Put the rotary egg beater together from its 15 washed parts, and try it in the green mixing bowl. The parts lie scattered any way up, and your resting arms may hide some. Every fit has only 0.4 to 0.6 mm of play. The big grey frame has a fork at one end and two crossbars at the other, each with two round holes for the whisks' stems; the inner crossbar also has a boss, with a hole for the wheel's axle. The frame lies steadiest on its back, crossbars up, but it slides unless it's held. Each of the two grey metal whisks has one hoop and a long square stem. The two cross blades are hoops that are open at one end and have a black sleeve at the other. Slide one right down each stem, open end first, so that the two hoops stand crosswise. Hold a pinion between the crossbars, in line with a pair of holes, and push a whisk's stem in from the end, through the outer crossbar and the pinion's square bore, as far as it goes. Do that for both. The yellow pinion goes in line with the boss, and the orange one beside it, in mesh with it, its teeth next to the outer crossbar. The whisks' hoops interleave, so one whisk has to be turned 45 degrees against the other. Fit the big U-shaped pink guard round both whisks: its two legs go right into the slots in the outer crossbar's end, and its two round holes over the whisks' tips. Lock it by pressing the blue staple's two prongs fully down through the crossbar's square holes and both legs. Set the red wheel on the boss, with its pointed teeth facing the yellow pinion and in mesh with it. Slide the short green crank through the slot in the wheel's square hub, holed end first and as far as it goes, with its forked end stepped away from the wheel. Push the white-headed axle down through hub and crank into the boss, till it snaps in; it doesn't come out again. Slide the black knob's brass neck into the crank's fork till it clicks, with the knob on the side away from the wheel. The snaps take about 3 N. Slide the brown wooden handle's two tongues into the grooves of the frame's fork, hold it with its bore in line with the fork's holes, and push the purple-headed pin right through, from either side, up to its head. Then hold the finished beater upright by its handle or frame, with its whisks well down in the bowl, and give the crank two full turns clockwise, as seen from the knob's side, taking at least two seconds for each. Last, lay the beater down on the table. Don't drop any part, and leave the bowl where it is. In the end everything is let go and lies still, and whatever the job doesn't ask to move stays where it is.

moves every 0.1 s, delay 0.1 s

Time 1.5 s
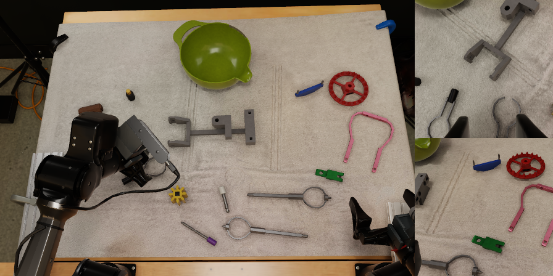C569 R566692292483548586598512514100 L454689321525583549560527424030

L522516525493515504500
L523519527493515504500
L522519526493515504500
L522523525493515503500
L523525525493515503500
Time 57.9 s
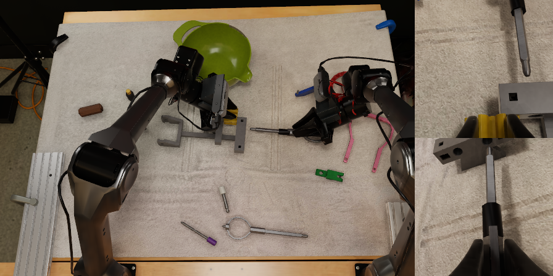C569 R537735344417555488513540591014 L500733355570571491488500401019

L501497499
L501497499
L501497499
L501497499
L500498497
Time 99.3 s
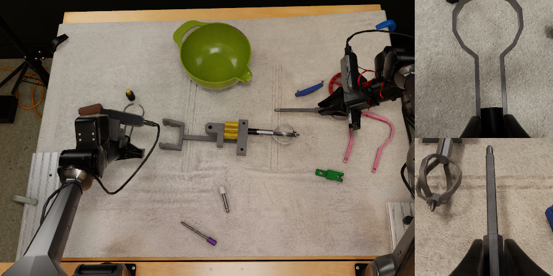C569 R553728355421562503507503600014 L435727337508585551596507473015

R489478480491505505490 L525488499512524503490
R486483474488505506490 L525487499513524503490
R485485471487506507490 L525487499513523503490
R485485470487506507490 L525488499513523503490
R485484471487507507490 L526488499512524503490
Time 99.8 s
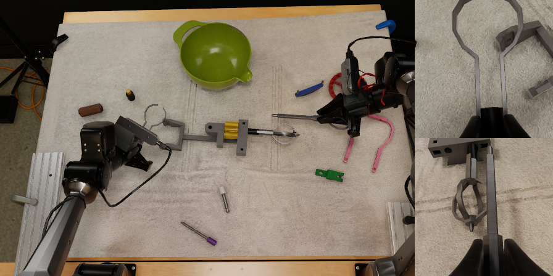C569 R549723347420560500514517598014 L443725336522578558582517446015

R485484472487507507490 L526487498512524503490
R485485472487507507490 L526487498512524503490
R485485473488507507490 L525488497513524503490
R485486473488507507490 L525488497513524503490
R485485474488507507490 L526488497513524503490
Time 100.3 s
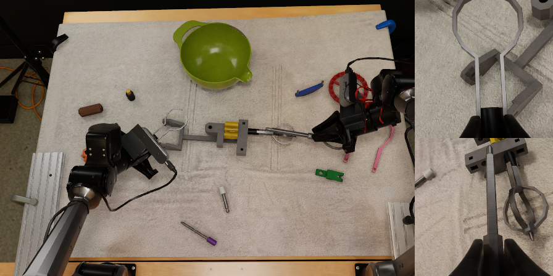C569 R545720334417556497522537590014 L452722335537572559560530426015

R485485474488507507490 L526487497512523503490
R485485474488507507490 L526488496512523503490
R485486474488507507490 L525489496512524503490
R486486474488507507490 L525489497512524502490
R486486474489507507490 L525489497511524502490
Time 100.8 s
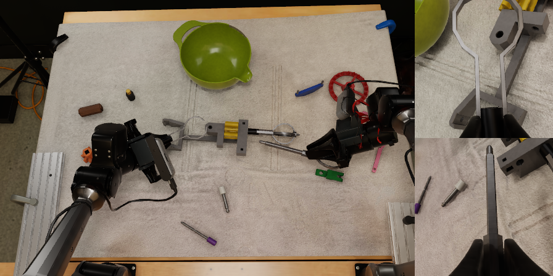C569 R540717322414551495528554579014 L461720334552565555533544417015

R486486474489506507490 L526488498511524503490
R486486474488506507490 L526488499512524503490
R487487477489506507490 L526489497511524503490
R489487480491505506490 L525490496510524503490
R491489486494504506490 L525491496510523503490
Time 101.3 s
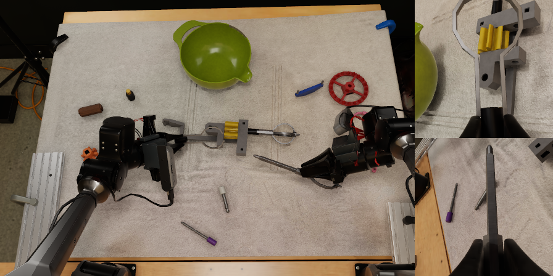C569 R535714311412547495532568566014 L470717333565560546503558419015

R493490490496503505490 L523491496509521502490
R494491494498501505490 L518493496507516501490
R496492498500500504490 L515493496505514501490
R496492500501500504490 L513494497504512501490
R497492500501500504490 L513494497504512501490
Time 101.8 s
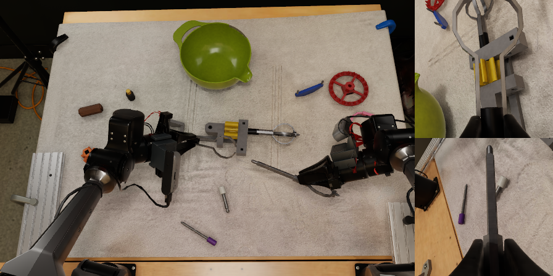C569 R534714308411545495533572560014 L476715332573559536482566428015

R497492500501500504490 L512495497504511501490
R497493500501500504490 L510495497502508500490
R498494500501500503490 L510495497502508500490
R498496500 L510495497502509500490
R499498500 L508495498502507499490
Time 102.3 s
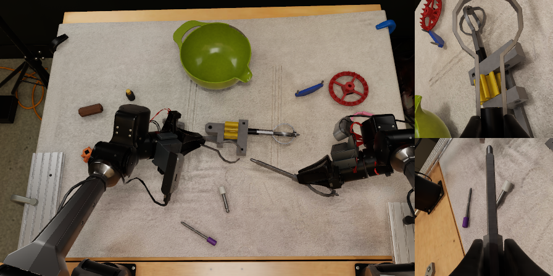C569 R533712308410542496531573561014 L480714332575559530472569434015

L506496498501505499490
L504497499
L504496499
L503496499
L503496499
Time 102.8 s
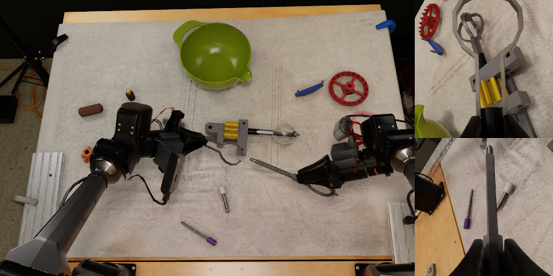C569 R533712308409542496531573561014 L481714331576559528469571437015

L502497499
L502498499
hold
hold
hold
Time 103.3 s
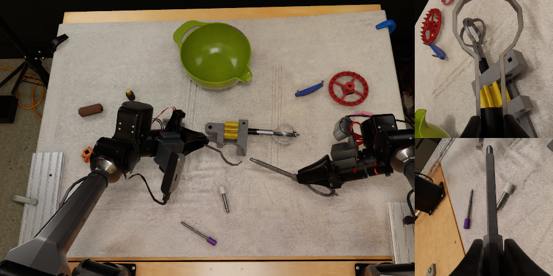C569 R533712308409542496531573561014 L481713331577558526469571437015

hold
L511500495
L522500490
L529501487
L530502486500498500490
L518500492
L516498493
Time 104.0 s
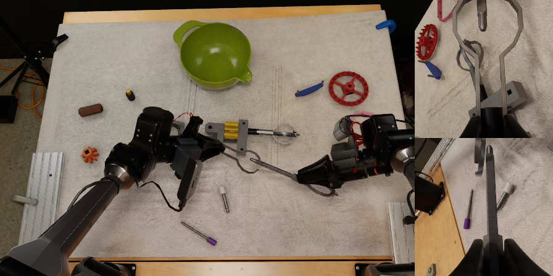C569 R533712308409542496531573561014 L491714326578558523468569435015

L515498494502498500490
L517499492
L510499495
L508499497502497500490
L507499498502497500490
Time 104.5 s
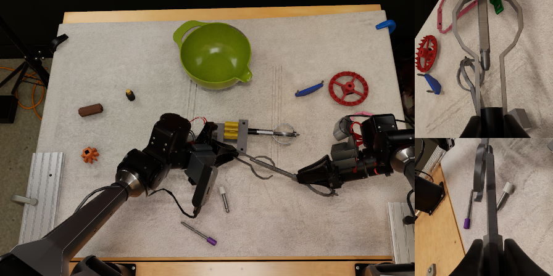C569 R533712308409542496531573561014 L498714323578558523468569435015

L507499497
L506499497
L505500498
L505500498
L506500498
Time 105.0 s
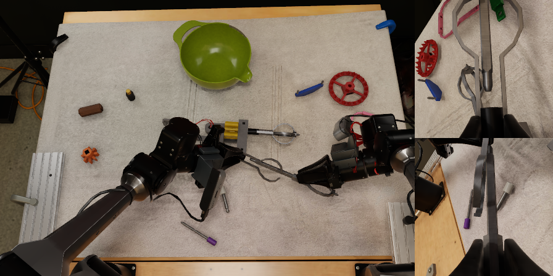C569 R533712308409542496531573561014 L502714321578558524468569435015

L503501499
hold
L498501502
L498502502
L498502502
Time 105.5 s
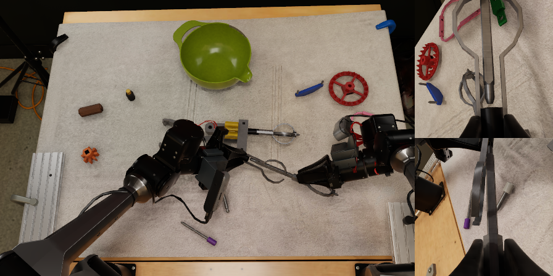C569 R533712308409542496531573561014 L503713321578558525469570435015

L498501501
hold
hold
hold
hold
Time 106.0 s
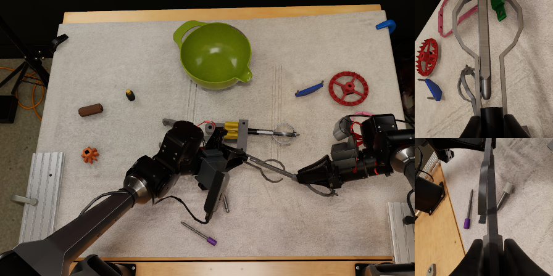C569 R533712308409542496531573561014 L503714321577558526469570435015

hold
L501498501
L502498501
L502498501
L501498501
L501497501
L501498501
L501498501
L501498501
L501498501
L501498501
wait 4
L501500500499500500490
L502500499
L502501499
L502502499
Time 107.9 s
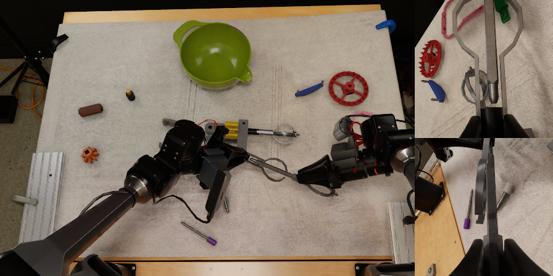C569 R533712308409542496531573561014 L504713321577558526470570436015

L501502499
L501502499
L501503499
L501503499
L501503499
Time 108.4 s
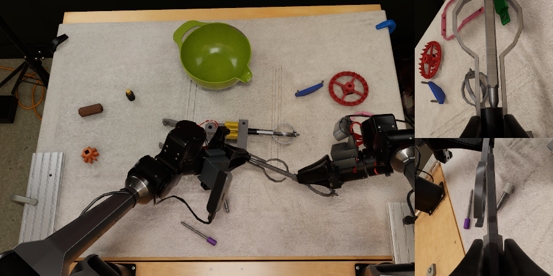C569 R533712308409542496531573561014 L504713321577558526470570435015

L501503499
L502502499
L502502499
L504502498
L507502496
